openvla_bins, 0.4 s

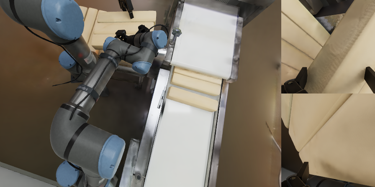R -122 -291 783, -67 -20 72, 48 61 63, 88. L -70 -472 825, 28 67 69, 44 55 -71, 88. Camera 969, 6 -19 -98

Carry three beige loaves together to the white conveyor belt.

139 159 85 128 131 142 254 150 162 85 127 129 143 255
